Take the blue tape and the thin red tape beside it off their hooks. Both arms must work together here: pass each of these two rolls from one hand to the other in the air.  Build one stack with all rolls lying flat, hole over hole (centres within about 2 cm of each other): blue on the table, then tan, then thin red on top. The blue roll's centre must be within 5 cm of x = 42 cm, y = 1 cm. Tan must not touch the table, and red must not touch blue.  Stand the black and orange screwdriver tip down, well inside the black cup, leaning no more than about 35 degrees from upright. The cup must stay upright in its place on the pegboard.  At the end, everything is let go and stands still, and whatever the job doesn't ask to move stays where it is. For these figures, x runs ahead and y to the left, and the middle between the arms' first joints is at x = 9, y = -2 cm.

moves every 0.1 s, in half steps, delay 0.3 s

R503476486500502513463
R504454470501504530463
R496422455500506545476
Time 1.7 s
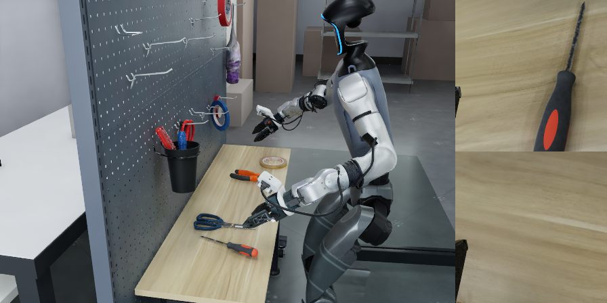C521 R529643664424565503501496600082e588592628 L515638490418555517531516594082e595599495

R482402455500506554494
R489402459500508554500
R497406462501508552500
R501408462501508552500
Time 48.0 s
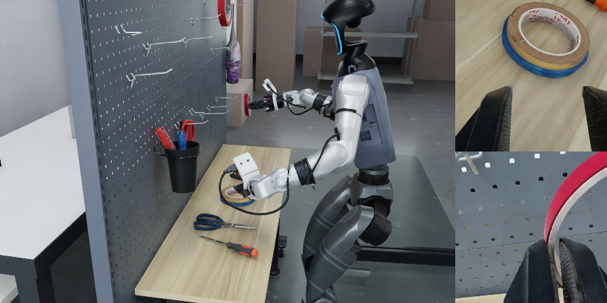C521 R522607649403519514518519597004e604602618 L514634530478543588590475535032e567597494

R522504435495476515497 L503494517504498488500
R522504435497474514497 L505490525507500481500
R523508431497472514497 L508490529510500476500
R523510436497476514497 L509490531510500476500
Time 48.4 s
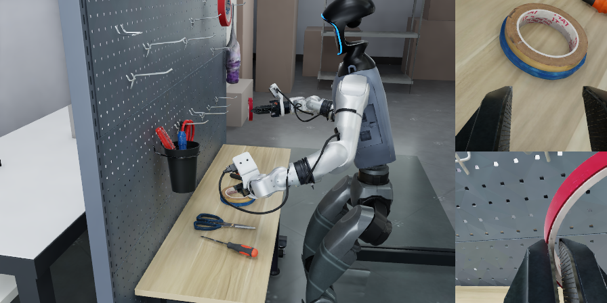C521 R525608636401510497500523597004e610604614 L514633531479543588590473535032e567597494

R523514436495476513497 L509488531508498475500
R523516431495474513497 L510488534509498473500
R523516437496476512497 L509488531510500476500
R523516436496474512497 L508488533510500476500
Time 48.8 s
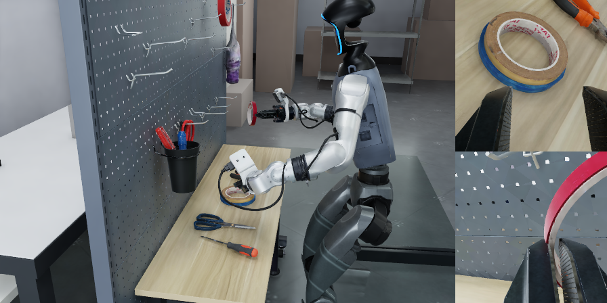C521 R528608624402500481481523595004e613605610 L515632536484541590586461534032e566596495

R524518429496472512497 L511488537511500474500
R522518439495476509497 L510488534510500476500
R522520435495474509497 L510488534509500473500
R522522430496472512497 L509488536510500471500
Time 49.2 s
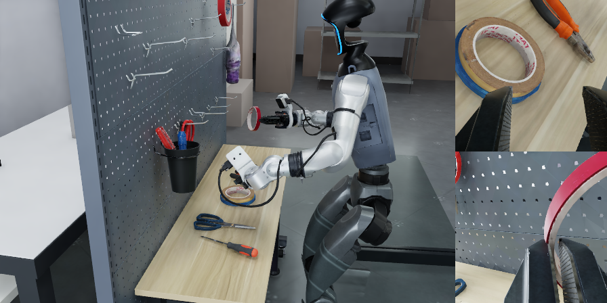C521 R530610611407492465464523590004e614606607 L516629541488539591579448532032e564596496

R518520437495476511497 L510488534510500476500
R517518435495474511497 L512488535510500476500
R519520427495470511497 L511486537509500473500
R518518437495474511497 L510488534510500476500
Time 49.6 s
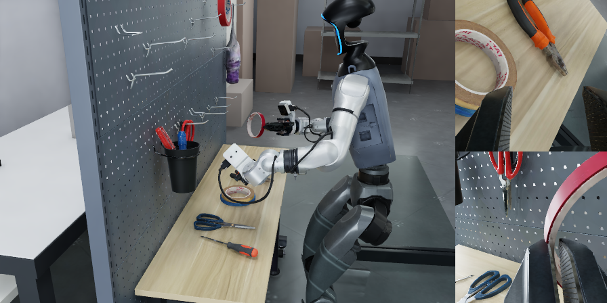C521 R533612599415484449447521582004e612607604 L517627546493536593570435530032e562597498

R518520437495476509497 L511488532510500476500
R517518439495476509497 L509490531509500478500
R517518439495476509497 L507488530509500478500
R514516458496484504497 L507492521506500483500
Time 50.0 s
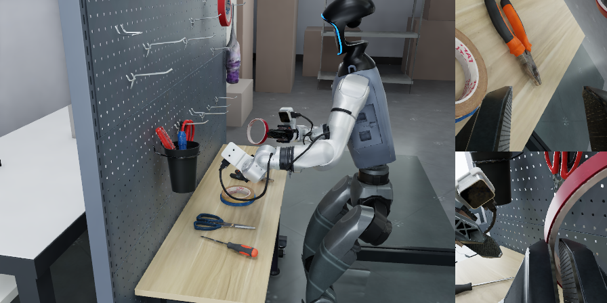C521 R535614588426476437433517572004e609608601 L519625551497532595561425527032e560597500

R513516466496488504497 L506492519505500485500
R512512468496488503497 L504492518506500487500
R509512469496488503497 L504490520506500487500
R510510471497490501497 L504492515505500489500
